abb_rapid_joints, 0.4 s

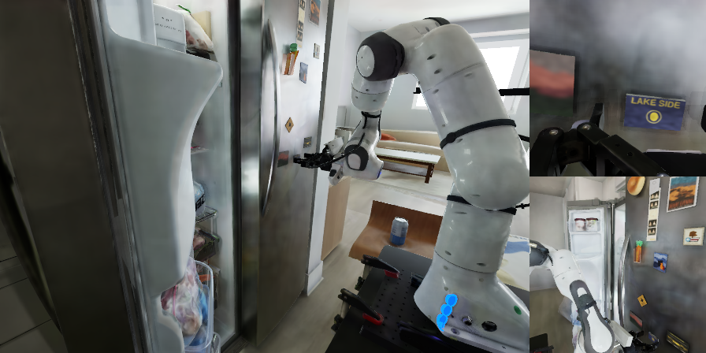R joints -4 30 -40 -129 141 101 25, 605 -348 986, 100 0 -1, 0 -100 8, 88. Camera 79 651 1241, 55 -78 -30, -81 -59 3
MoveAbsJ [-4.0,30.0,-40.3,-128.6,141.1,100.6,24.9], vmax, fine, tool0;
g_MoveTo 87.6;

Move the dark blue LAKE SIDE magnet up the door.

MoveAbsJ [-5.3,32.4,-39.4,-126.5,140.5,99.0,27.9], vmax, fine, tool0;
